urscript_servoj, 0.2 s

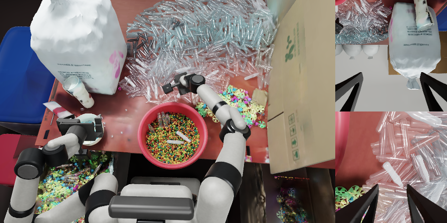R joints -55 19 -59 -61 -22 5 -61, 575 -74 116, 15 15 -98, 89 40 20, 44. L joints 46 71 124 -142 11 -67 -76, 279 257 447, 80 4 -60, -4 100 2, 89. Camera 5 -41 1182, 38 3 -92, 4 -100 -1
servoj([-0.9520, 0.3298, -1.0379, -1.0691, -0.3833, 0.0830, -1.0608]) # right
rq_move(129) # right
servoj([0.8002, 1.2460, 2.1713, -2.4824, 0.1912, -1.1694, -1.3214]) # left
rq_move(2) # left

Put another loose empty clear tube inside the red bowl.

servoj([-0.9416, 0.3149, -1.0215, -1.0432, -0.3959, 0.0712, -1.0490]) # right
rq_move(128) # right
